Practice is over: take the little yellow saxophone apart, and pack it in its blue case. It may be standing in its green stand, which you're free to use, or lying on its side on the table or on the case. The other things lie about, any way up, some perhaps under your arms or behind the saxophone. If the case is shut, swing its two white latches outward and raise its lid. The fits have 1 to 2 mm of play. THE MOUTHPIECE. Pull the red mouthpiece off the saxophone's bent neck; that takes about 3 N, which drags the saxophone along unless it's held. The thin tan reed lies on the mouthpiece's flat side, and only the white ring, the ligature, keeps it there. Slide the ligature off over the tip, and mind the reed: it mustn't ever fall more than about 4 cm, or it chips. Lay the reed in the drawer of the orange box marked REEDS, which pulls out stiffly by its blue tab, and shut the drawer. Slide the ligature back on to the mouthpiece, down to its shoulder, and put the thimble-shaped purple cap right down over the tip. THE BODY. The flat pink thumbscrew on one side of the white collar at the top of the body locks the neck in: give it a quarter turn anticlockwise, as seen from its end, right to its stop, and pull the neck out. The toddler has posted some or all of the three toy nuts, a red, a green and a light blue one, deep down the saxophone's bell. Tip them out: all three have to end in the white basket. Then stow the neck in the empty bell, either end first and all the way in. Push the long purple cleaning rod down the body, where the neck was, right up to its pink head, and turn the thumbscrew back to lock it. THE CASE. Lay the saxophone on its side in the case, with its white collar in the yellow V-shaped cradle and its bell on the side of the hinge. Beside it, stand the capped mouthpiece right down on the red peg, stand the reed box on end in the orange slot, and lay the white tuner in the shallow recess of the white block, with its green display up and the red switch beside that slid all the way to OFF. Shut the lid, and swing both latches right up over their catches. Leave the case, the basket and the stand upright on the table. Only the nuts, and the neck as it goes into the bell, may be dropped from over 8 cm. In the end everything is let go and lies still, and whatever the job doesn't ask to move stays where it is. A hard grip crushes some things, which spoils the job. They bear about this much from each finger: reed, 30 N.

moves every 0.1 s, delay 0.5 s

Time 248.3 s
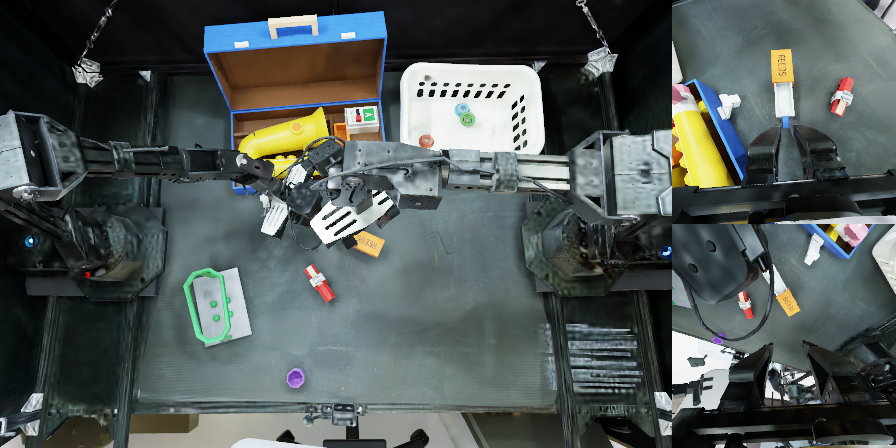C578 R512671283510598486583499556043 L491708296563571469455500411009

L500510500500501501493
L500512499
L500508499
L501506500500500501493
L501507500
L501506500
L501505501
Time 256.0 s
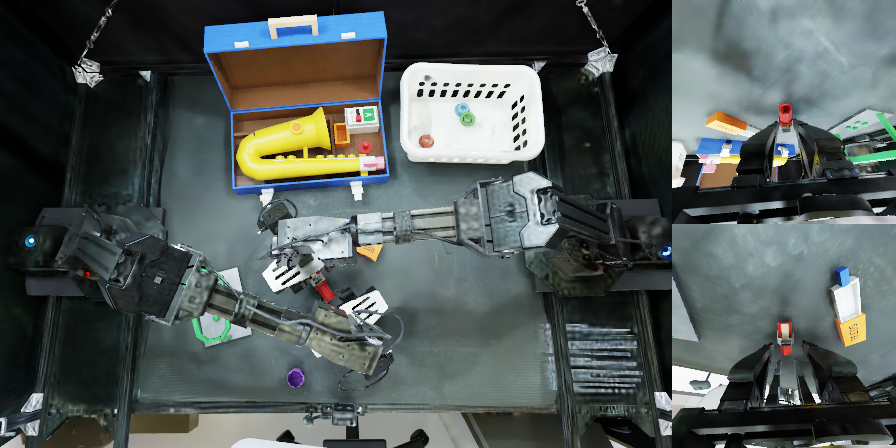C578 R489706268510598486583499555043 L494707260473590535417497444021

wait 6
L498505502501499500515
L497510503501499500515
L496513504502498500509
L496511504
L496511504
L496511504
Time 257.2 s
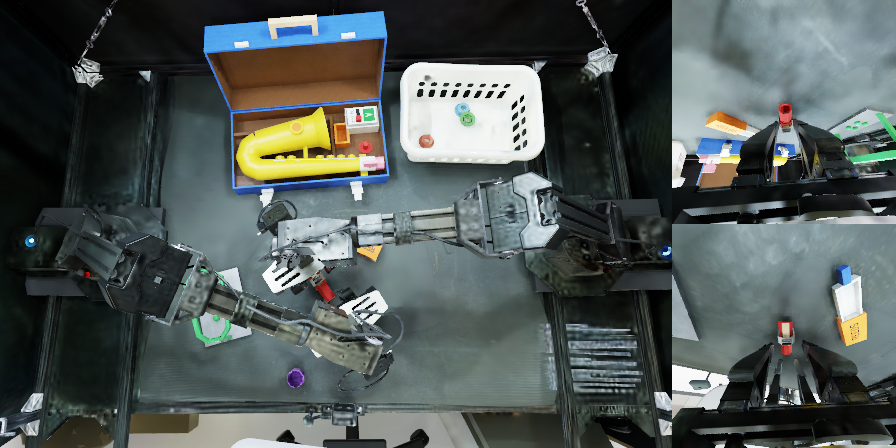C578 R489706268510598486583499556043 L494707260473590535417497444024

L496512505
L495512506
L496511506
L497508506
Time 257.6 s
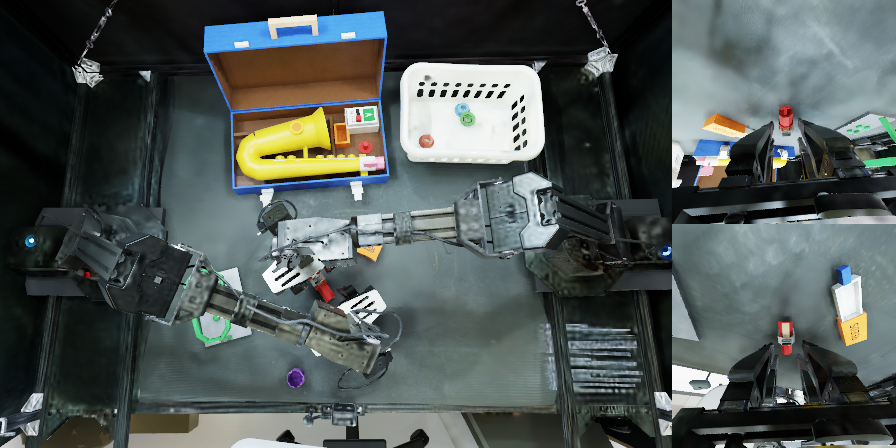C578 R489706268510598486583499556043 L494709260473590535418498443036

L497505505
L497504504
L498504505
L498503504
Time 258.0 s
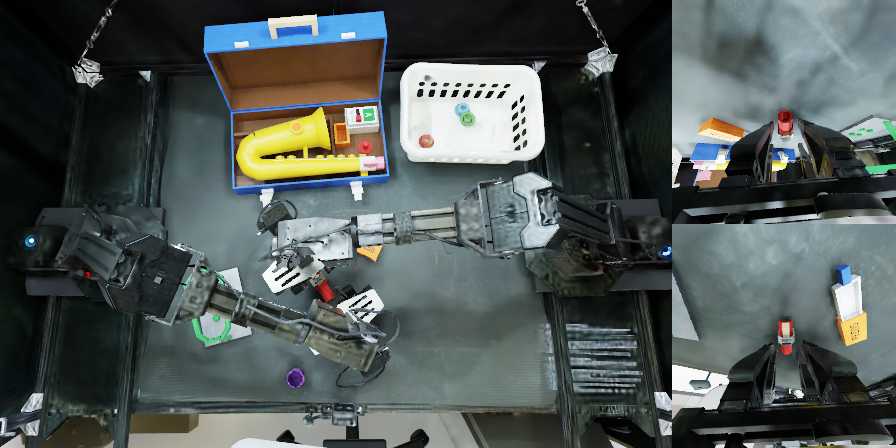C578 R489706268510598486583499556043 L493712261473590536418498443036

L498503504
L498503503
L499502503
L499502501
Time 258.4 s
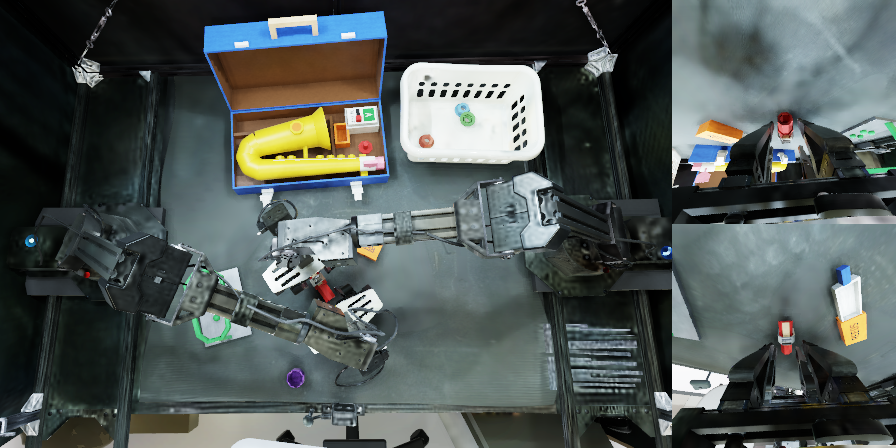C578 R489706268510598486583500556043 L492713261473590536418498443036

hold
hold
hold
hold
L500501500500500501464
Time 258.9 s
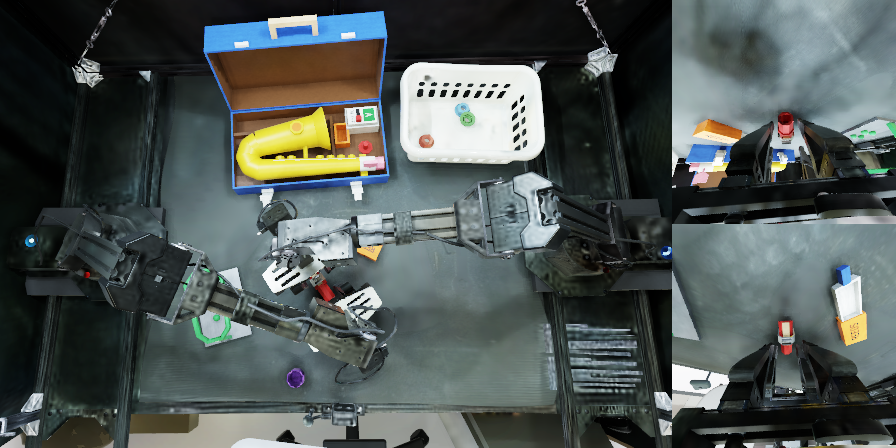C578 R489706268510598486583500556043 L492713262473589536418498443036

L500501500500500501464
L500501500500500500478
L501501500500500500479
L500501499500500500479
L500500500500500500479
hold
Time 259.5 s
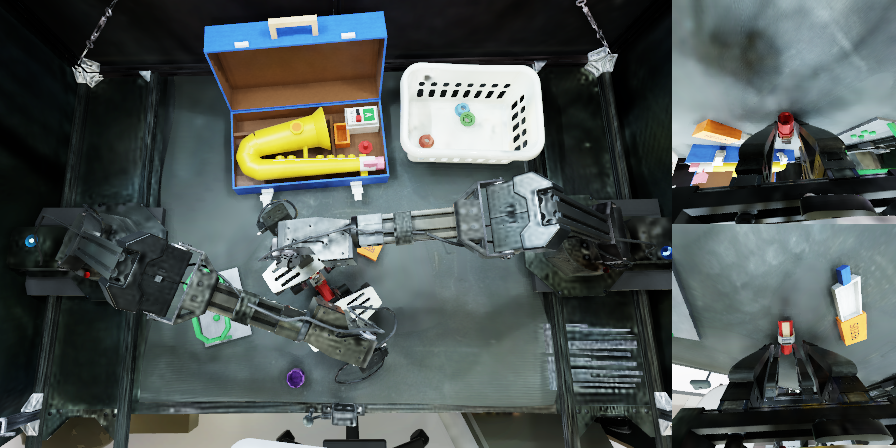C578 R489706268510598486583500556043 L492713262472589536418498442022

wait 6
L501498500
L500496499
L501496500
L501498500
L501498499
L501497499
L501497499
hold
hold
hold
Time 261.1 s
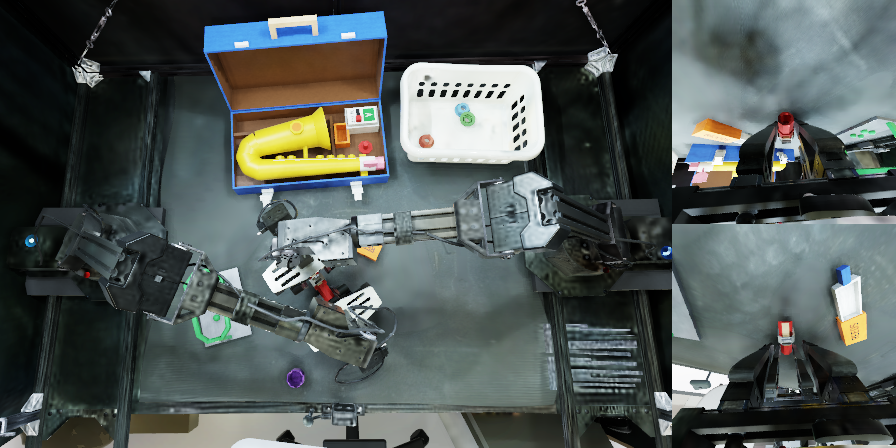C578 R489706268510598486583500556043 L492713262472589536418498442022

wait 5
R500507499501499500500
R501511498502497501500
R502514497502496501500
R504514496501496500500
R504513496
R504513496
R504513498
R505515496
R505515497
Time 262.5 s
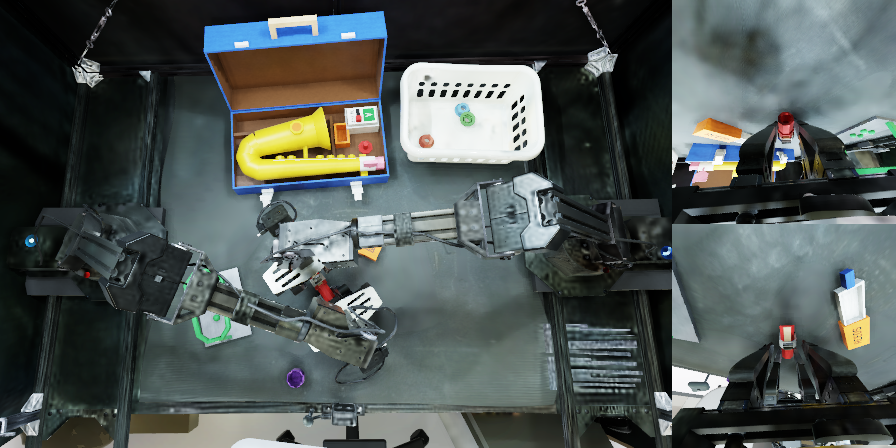C578 R488708268508599487582501557043 L492713262472589536418498442022

R505514497
R505511498
R506511498
R505511498
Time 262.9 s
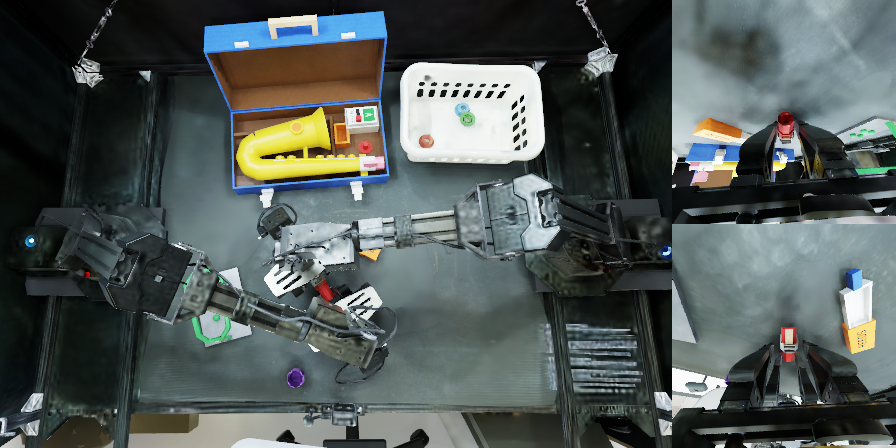C578 R488710267507599487582502558043 L492713262472589536418498442022

R505511498
R504508498
R502505499
R501503500
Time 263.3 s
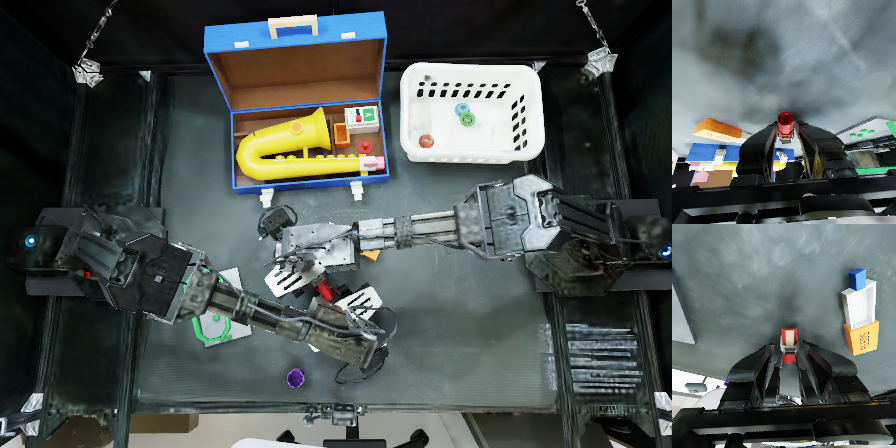C578 R488711267507599487582502558043 L492713262472589536418498442022

R501502500
hold
hold
hold
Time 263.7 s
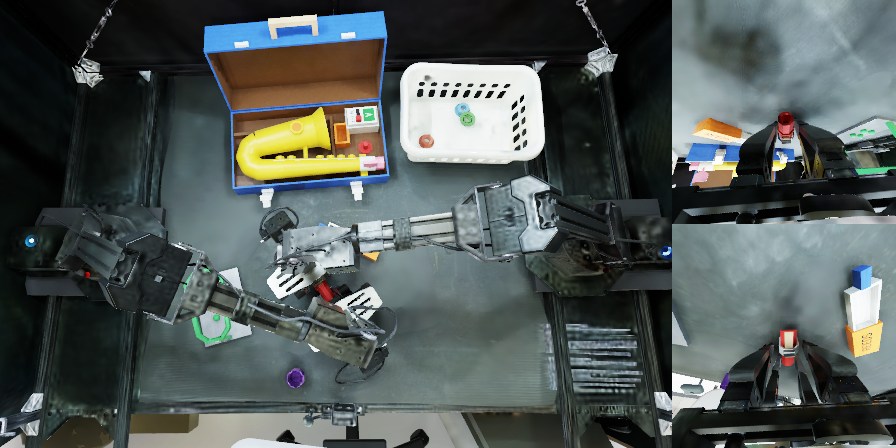C578 R489713266508599487581501558043 L492713262472589536418498442022

hold
R500500500500500500460
R500500500500500500460
R500500500500500500472
R500500500500500500474
R500500499500500500474
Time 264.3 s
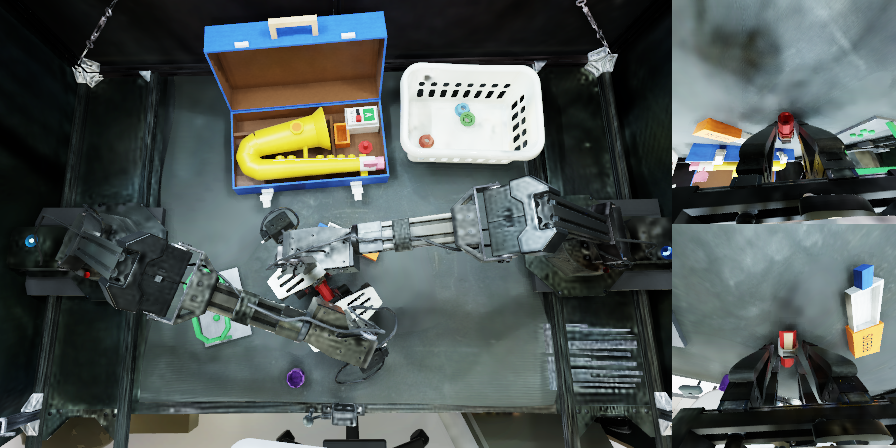C578 R489713266509599487581500559043 L492713262472589536418498442022

R501500500500500500474
hold
hold
hold
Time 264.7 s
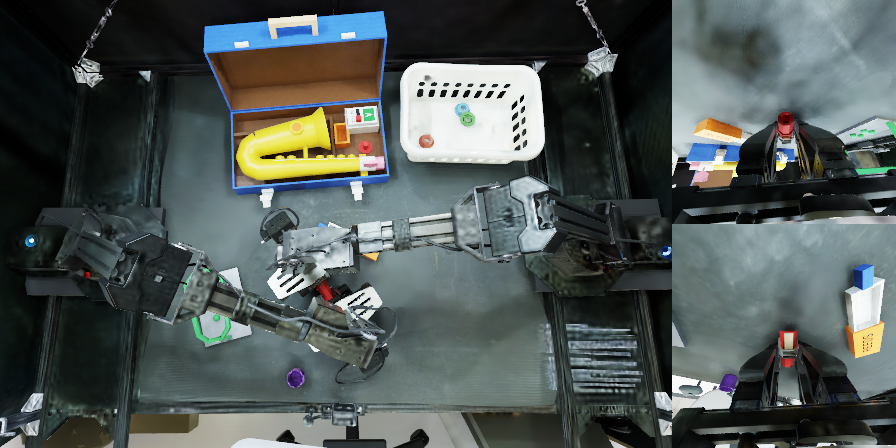C578 R489713266509599487581500559027 L492713262472589536418498442022

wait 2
R499500502
R498499504
R495499507
R492499511
R491499513
R488499516
R487500520
R486500522500503502490
R489499518501503502490
R490499516
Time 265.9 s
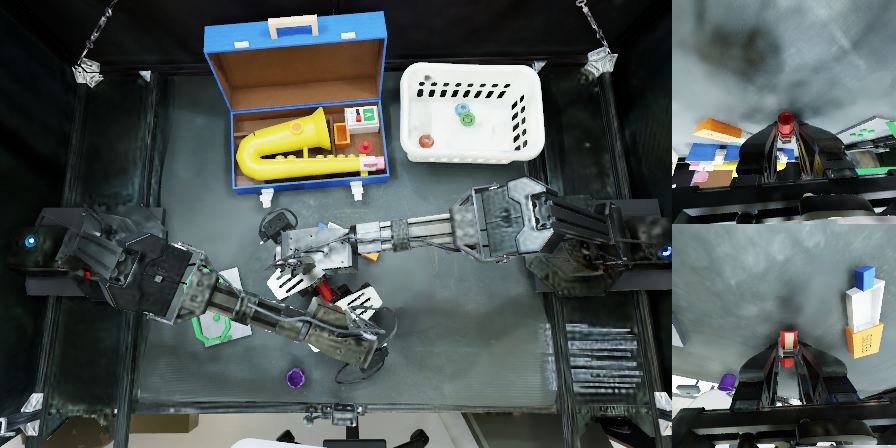C578 R489713266510599488580499560027 L492713262472589536418498442022

R490499514
R490498514
R490499516
R490498514
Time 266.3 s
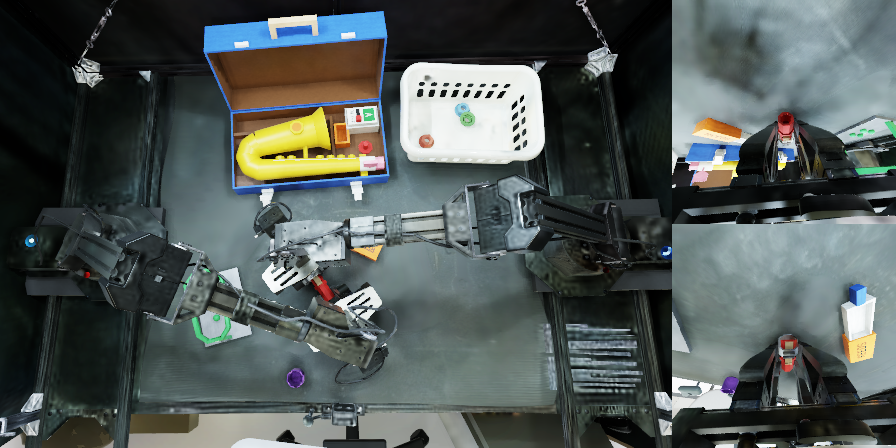C578 R486713270510599487580499560027 L492713262472589536418498442022

R490497513
R491497512 L499502500
R492498511
R494497509
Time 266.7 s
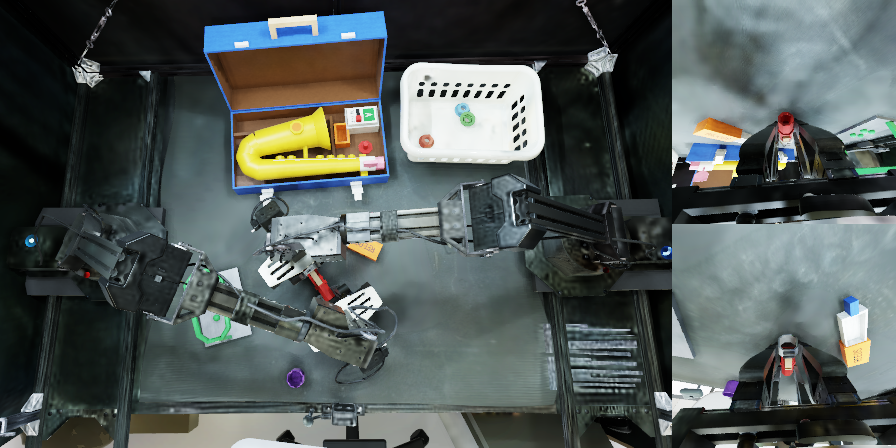C578 R485714272510599488580499560027 L492713262472589536418498442022

R494497508
R495498508
R495497507
R496498506
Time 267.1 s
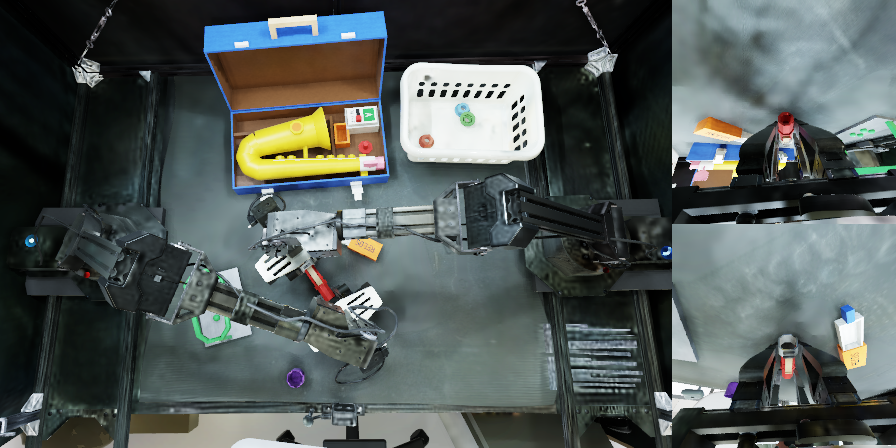C578 R483714274510599488580499560027 L492712262472589536418498442022

R497498504
R498498500
hold
hold
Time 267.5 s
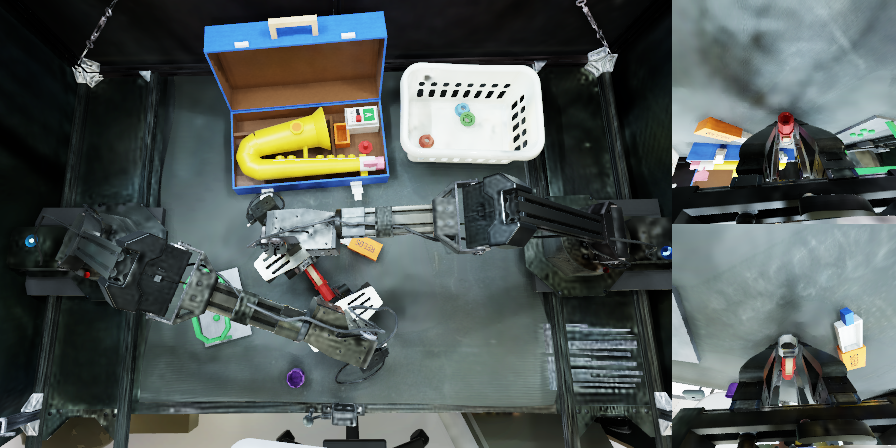C578 R483714275510599488581499559027 L492712262473589536418498442022

hold
hold
R501501499
R500503499
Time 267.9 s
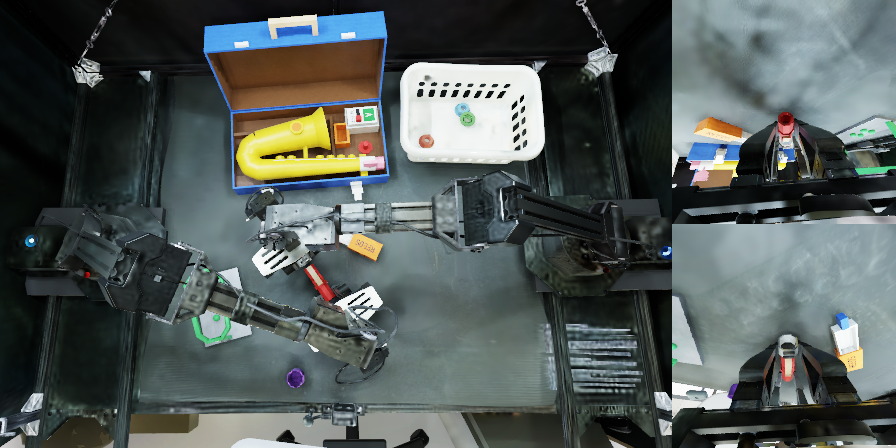C578 R482713277509599488581500558027 L492712262473589536418498442022

R500504499
R501505499
R501504499
R502504500
R503504500
R502504500
R502504499
R503503500
R503503500
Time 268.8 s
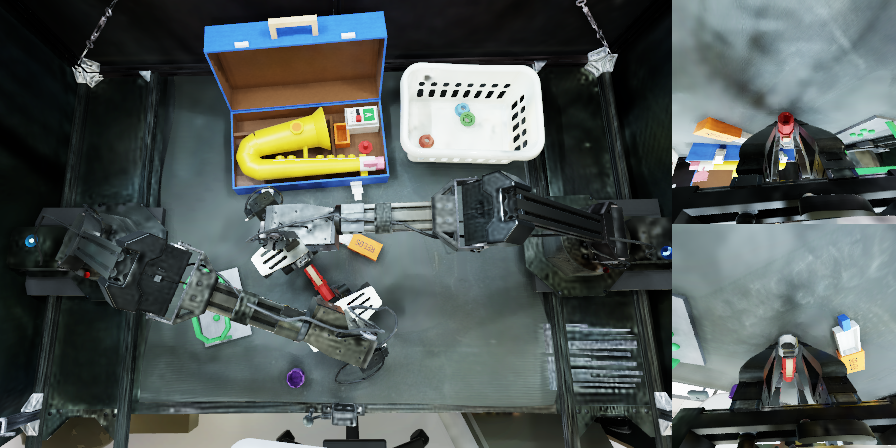C578 R481714277508599488581501558027 L492712262472589536418498442022

R502503500
R502502500
R502502500
hold
R501502499
R501502500
R502502500
R502503500
R501502500
R501502499
R501502499
R501502500
R501502500499500499514
R501502500499500499514
R501502500500500499512
R498496500
R497495500
R497495500
R497495500
R497495500
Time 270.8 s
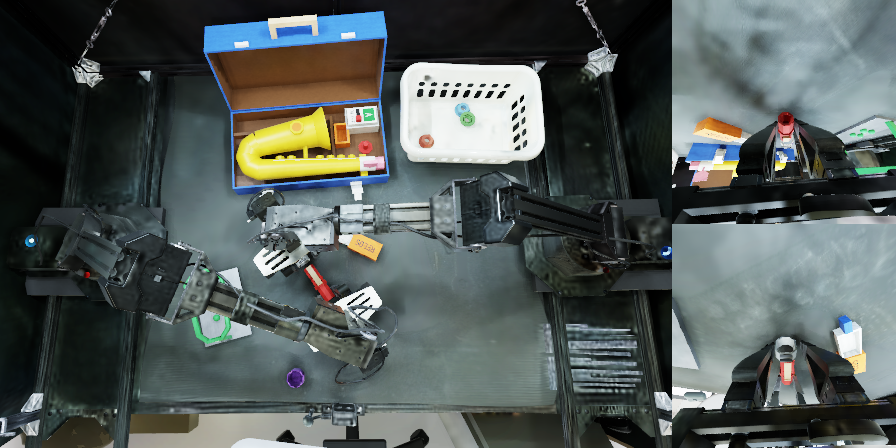C578 R482716277510599488581499558038 L492712262472589536418498442022

R497495500
R498480501501500502500
R498464501
R505458490506500506500
R513460478509500510500
R514476475509499509500
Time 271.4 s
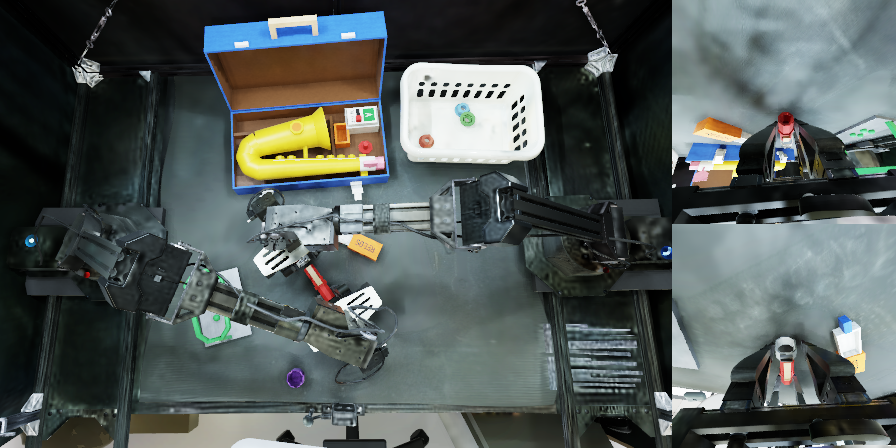C578 R482716277510599488581499559040 L492712262472589536418498442022

R511492479506498505500
R509502489504499502500
R507503496503501502500
R507502496503501502500
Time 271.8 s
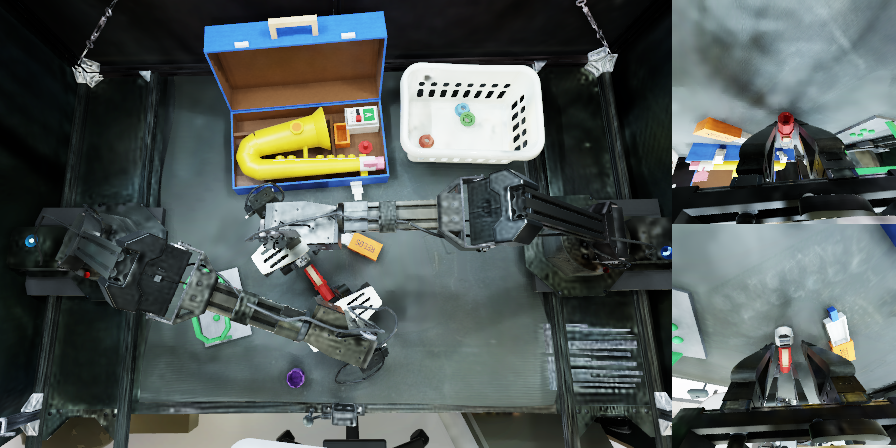C578 R483707277507599491582499557040 L492712262472589536418498442022

R507502493503500502500
R506501492502499502500
R504500495
R503499498
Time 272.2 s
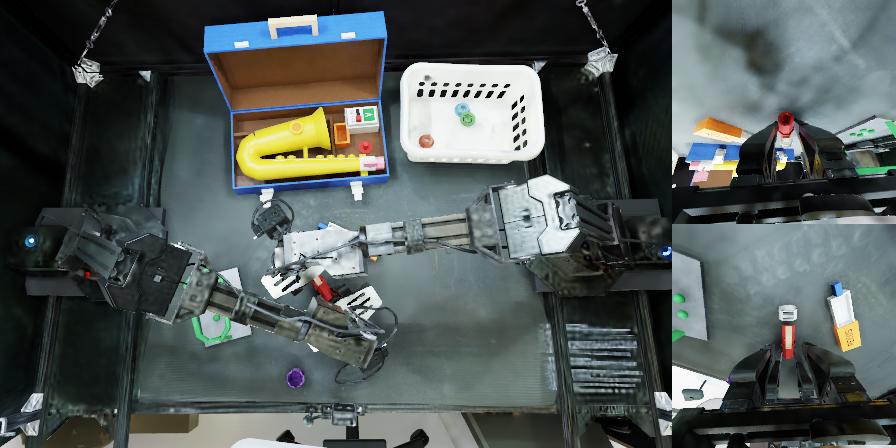C578 R486704270500600498581501559040 L492712262472589536418498442022

R503499500
R503499500
R502499500
R502499499
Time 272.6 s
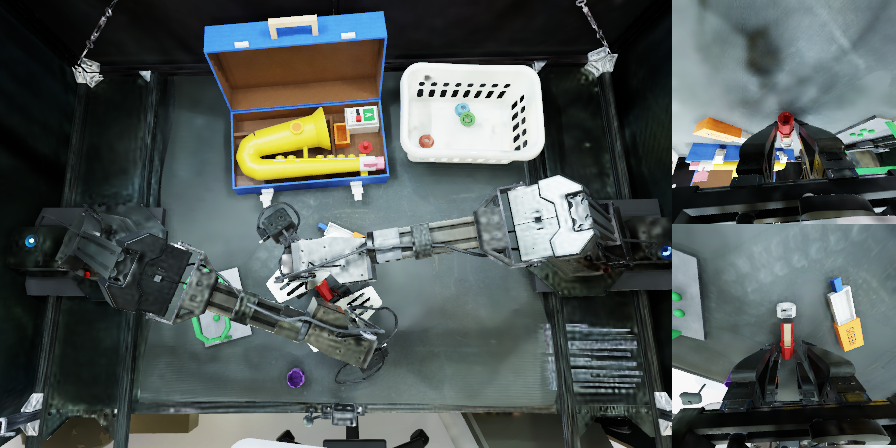C578 R488704268498600501581502559040 L492712262472589536418498442022

hold
hold
hold
hold
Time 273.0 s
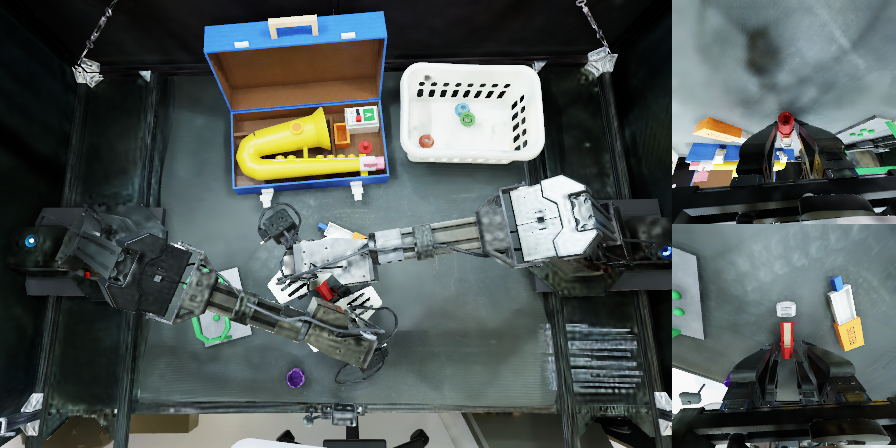C578 R488705268497600501581502559040 L492712262472589536418498442022

hold
hold
hold
hold
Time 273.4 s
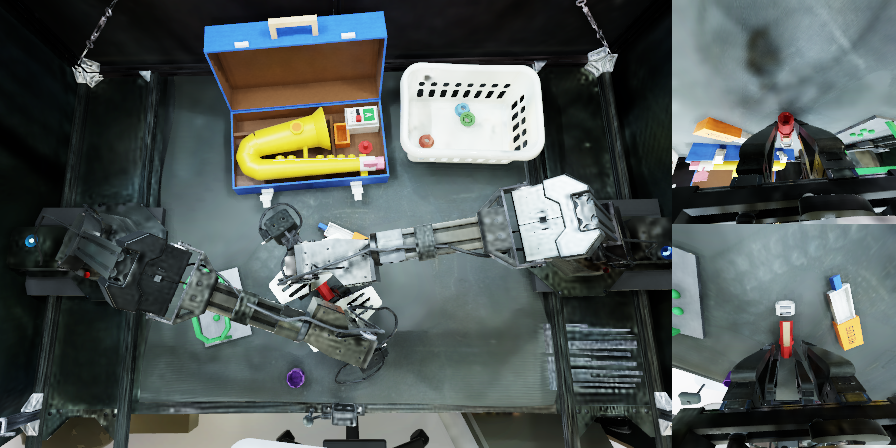C578 R488704268497600501581502559040 L492712262472589536418498442022

hold
R499504501501500499484
R499508501500500499484
R498510502500501499491
R498512501
R498515501
R499515503
R499514502
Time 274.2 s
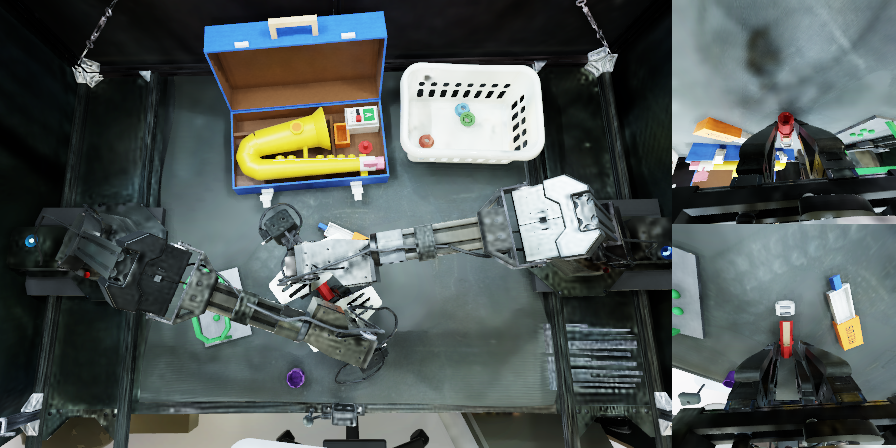C578 R488704268497600501581501559030 L492712262472589536418498442022

R500512503
R501510502
R501509503
R501510503
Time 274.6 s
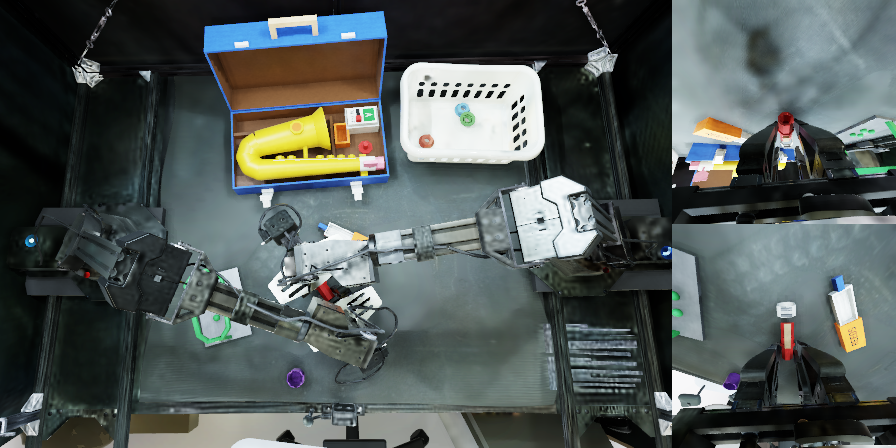C578 R488705268497600501581502558025 L492712262472589536418498442022

R502510503
R501507502
R500503501
R500502501
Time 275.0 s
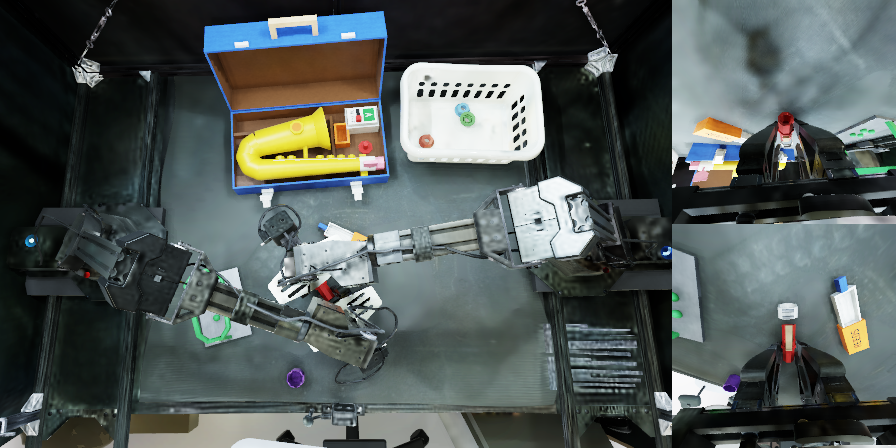C578 R487707268496600501581502558025 L492712262472589536418498442022

R500501502
hold
hold
hold
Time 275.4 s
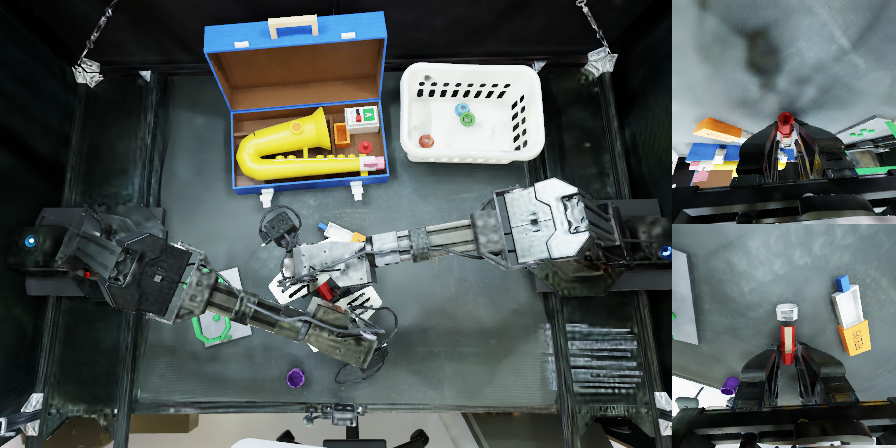C578 R488709268498600501581501558025 L492712262472589536418498442022

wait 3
R500500500
R499501502500500499500
hold
hold
R497498500
R497497500
R499499500
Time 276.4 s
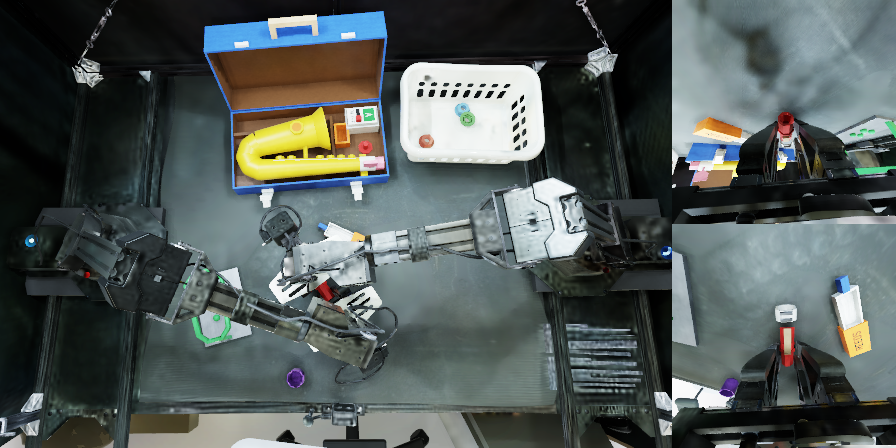C578 R488709268499600501581500558025 L492712262472589536418498442022

hold
hold
R499500500500500500494
R500500500500500500494
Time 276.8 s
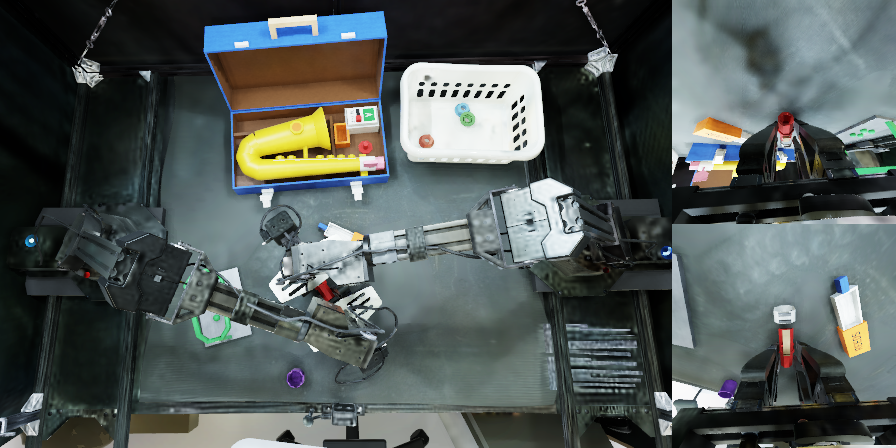C578 R488710269500600501582499558025 L492712262472589536418498442022

R500499500500500500487
R500499500500500500489
R500500500500500500491
R500500500500500500495
R500499500500500500495
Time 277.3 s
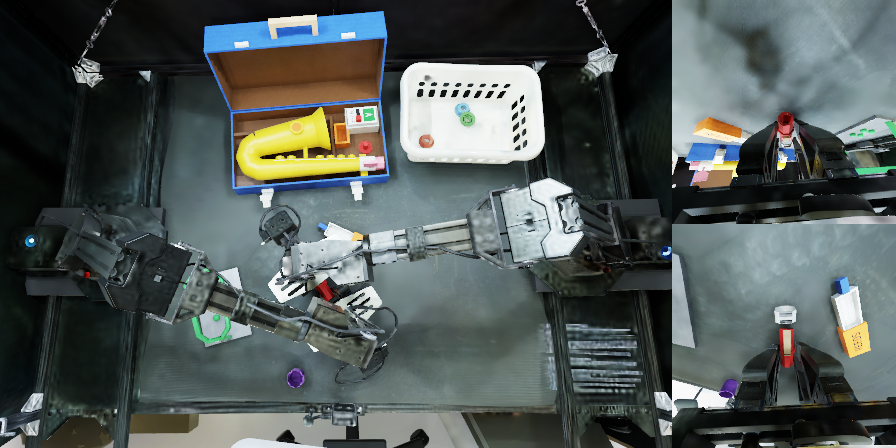C578 R488710269499600501581500558021 L492712262472589536418498442022

R501500500500500500495
R500500500500500500504
hold
hold
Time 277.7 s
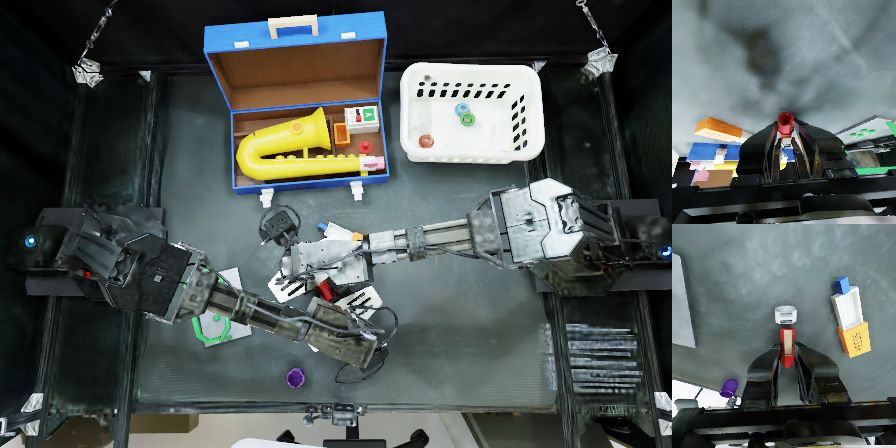C578 R488710269499600501581500558015 L492712262473589536418498442022

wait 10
R500500500500500500514
R500500500500500500506
hold
hold
hold
hold
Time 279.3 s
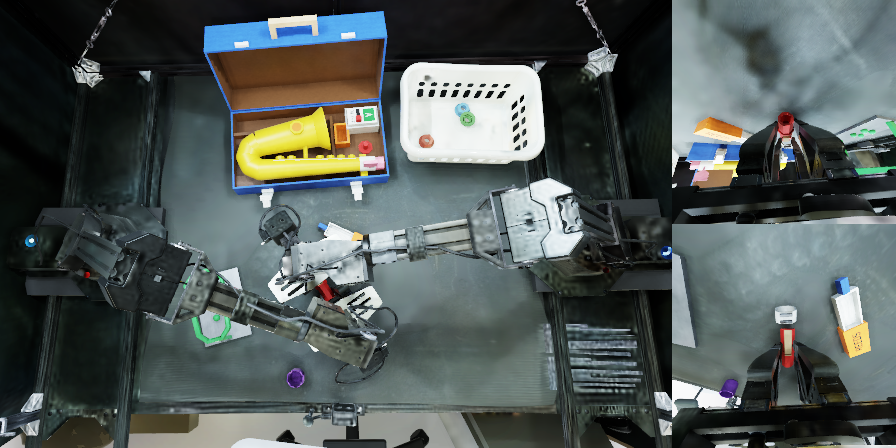C578 R488710269499600501581500558017 L492712262473589536418498442022

hold
R500499500
R500498500
hold
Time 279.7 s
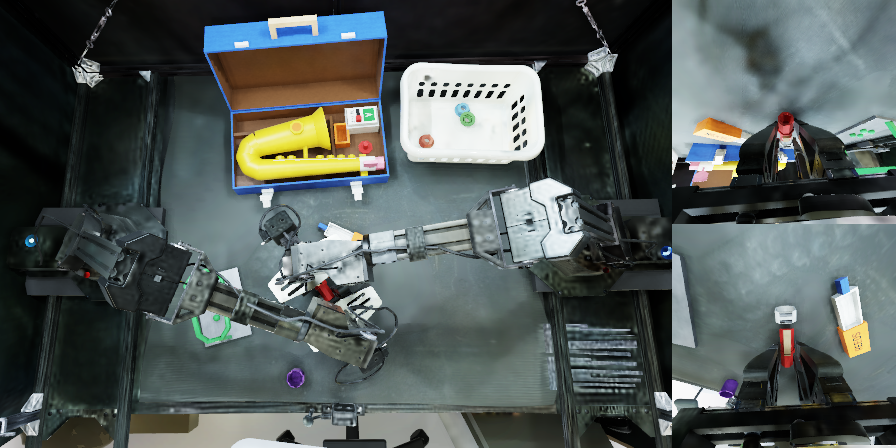C578 R488710269500600501581500558021 L492713262472589536418498442022

hold
R499498500
R499498500
R499498500
R499498500
R499497501
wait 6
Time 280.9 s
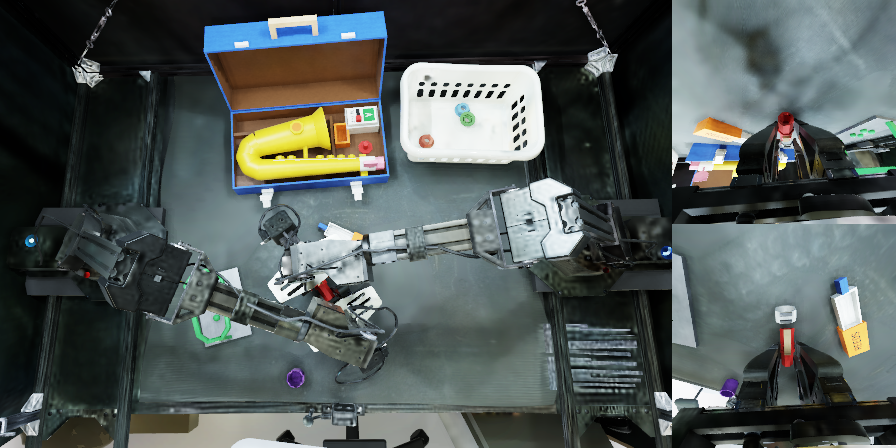C578 R488709269500600501581500558021 L492712262472589536418498442022

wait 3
R500500500500500500494
R500500499500500500494
R500500500500500500489
R500500500500500500491
R500500499500500500495
hold
hold
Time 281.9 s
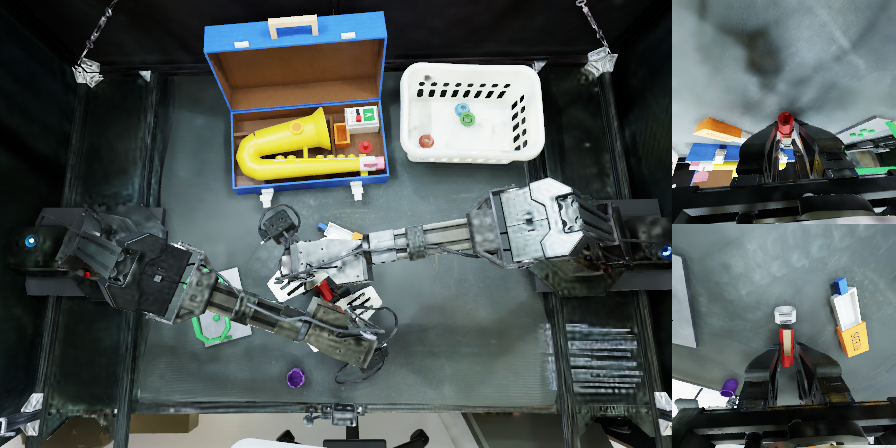C578 R488709269500600501581500558017 L492712262472589536418498442022

hold
hold
hold
hold
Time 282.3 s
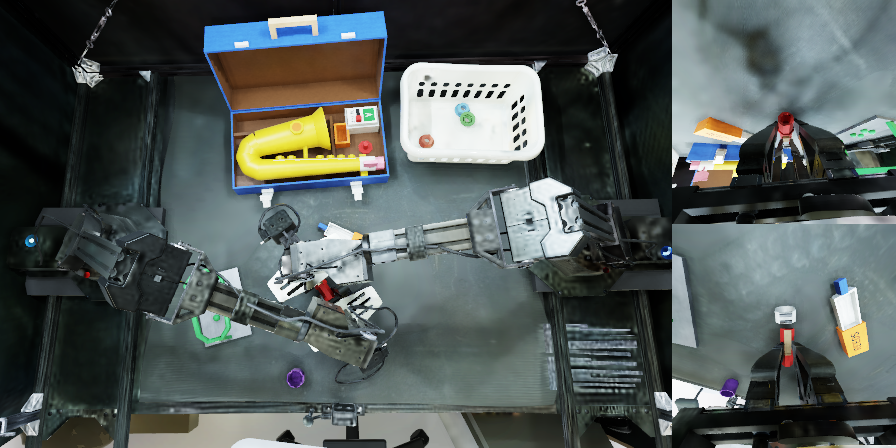C578 R488709269500600501581500558010 L492712262473589536418498442022

hold
R500498500
R500496500
R505495507499496500500
R509494513499493500500
R518496524498488499500
R523498533497485498500
R526500536496484498500
R525500534496486498500
R519501523497491498500
R516505517498492498500
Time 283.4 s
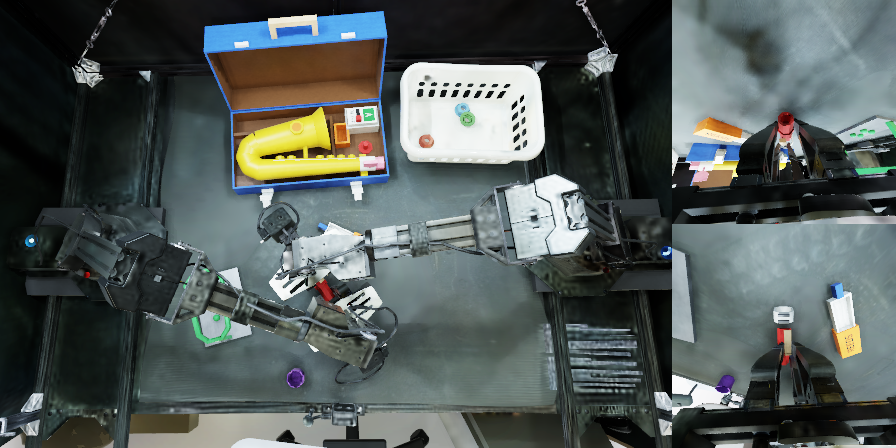C578 R489707271499600500577500564010 L492713262473589536418498442022

R515508513498492498500
R514509513498493499500
R511506510499496499500
R509506509499497499500
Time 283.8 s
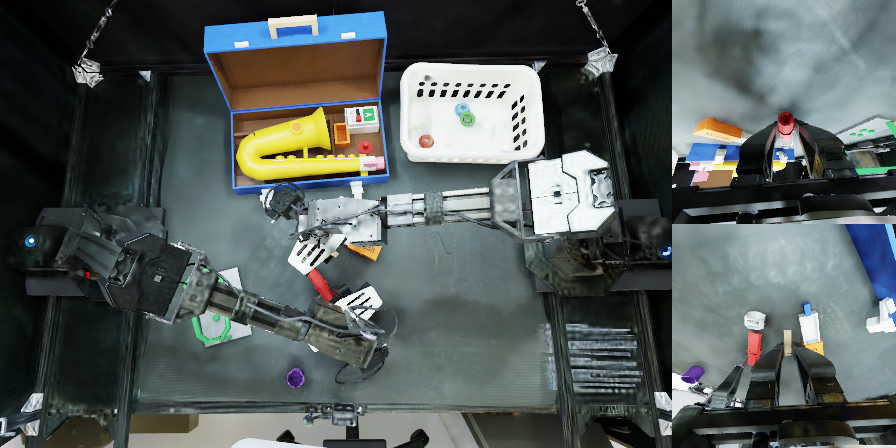C578 R496706283501600497564502577010 L492713262473589536418498442022

R509505506499497499500
R509506506498497499500
R509506507498497499500
R509506507499497499500
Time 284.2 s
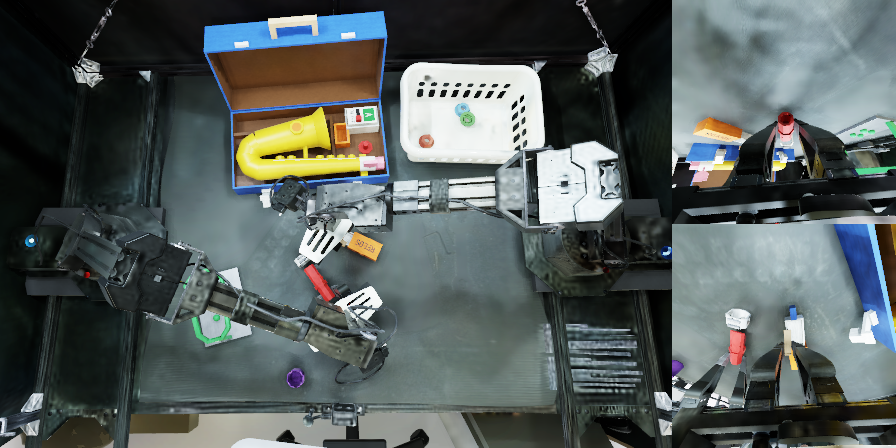C578 R499708288502600496556502583010 L492713262473589536418498442022

R509506507499497499500
R508505505
R506504503
R505503501
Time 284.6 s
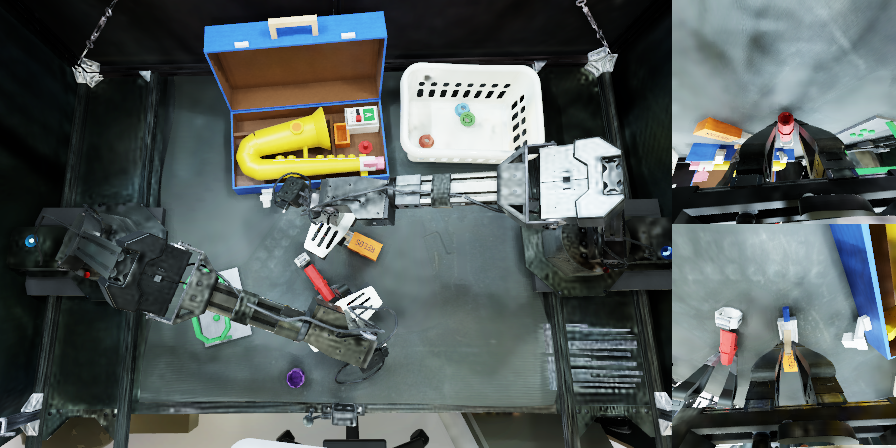C578 R501709290503600495552503585010 L492713262473589536418498442022

R504502500
R504502500
R504502500
R503502500
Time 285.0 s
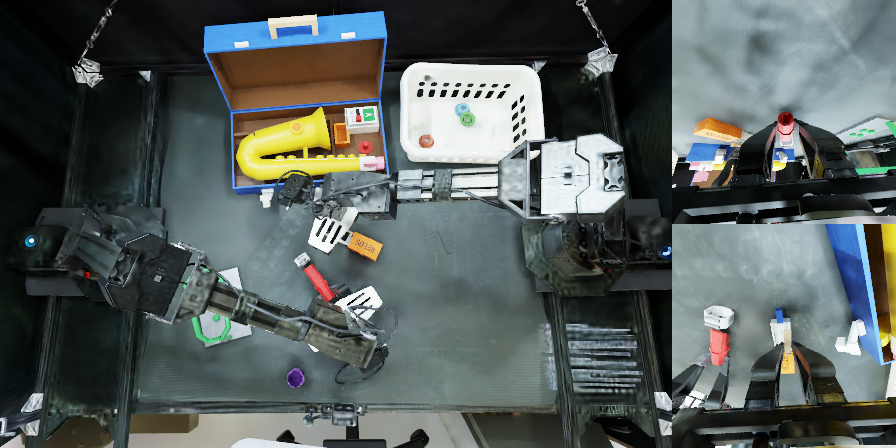C578 R502711293503600494549503587010 L492713262473589536418498442022

R502501500
hold
hold
hold
R498500498502498501500
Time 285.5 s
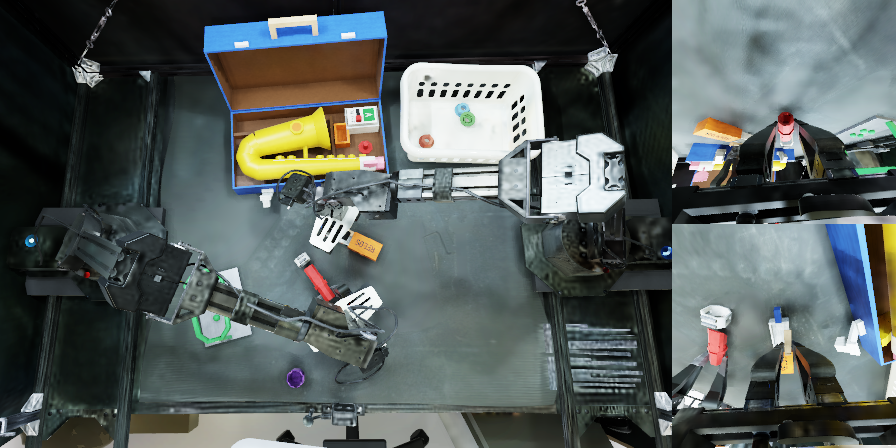C578 R503711293504600494549503587010 L492713262473589536418498442022

R496500496504497502500
R496500496504497502500
R495499493504496502500
R494500491505496502500
R495500492504497502500
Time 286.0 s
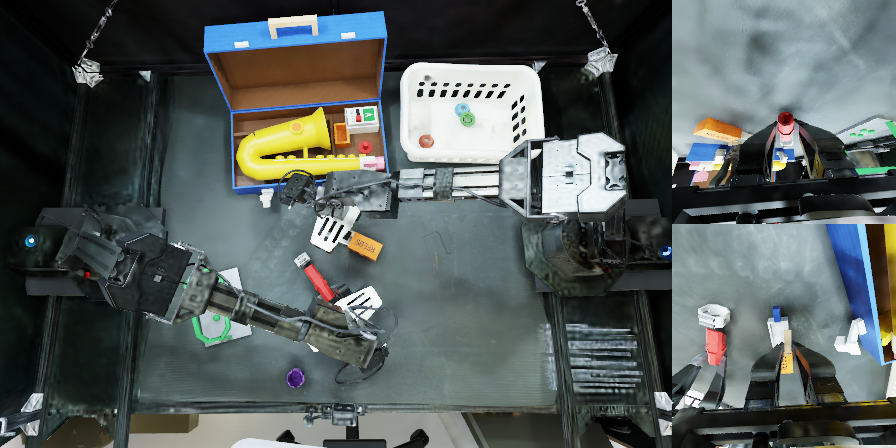C578 R503711293504600494549503587010 L492713262473589536418498442022

R497501493503497502500
R498502495502498501500
R499502496
R499502495
